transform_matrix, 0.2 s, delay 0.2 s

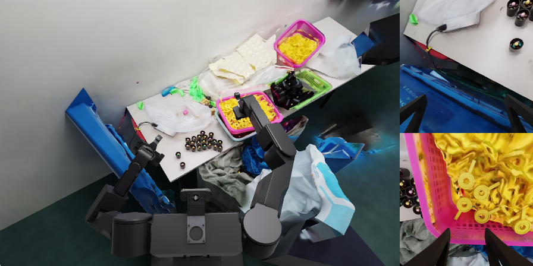R 640 -248 207, 14 4 -99, 34 -94 1, 43. L 448 231 191, 58 1 -81, -49 -80 -36, 99. Camera -117 -4 1301, 52 -1 -86, -2 -100 1
right matrix: 0.930 0.340 0.139 0.640 0.337 -0.940 0.043 -0.248 0.145 0.007 -0.989 0.207; gripper: 0.043
left matrix: 0.649 -0.488 0.584 0.448 -0.605 -0.796 0.006 0.231 0.462 -0.357 -0.812 0.191; gripper: 0.099

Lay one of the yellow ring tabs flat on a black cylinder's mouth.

right matrix: 0.928 0.349 0.131 0.641 0.346 -0.937 0.042 -0.243 0.138 0.006 -0.990 0.176; gripper: 0.042
left matrix: 0.649 -0.488 0.584 0.448 -0.605 -0.796 0.007 0.229 0.462 -0.358 -0.812 0.193
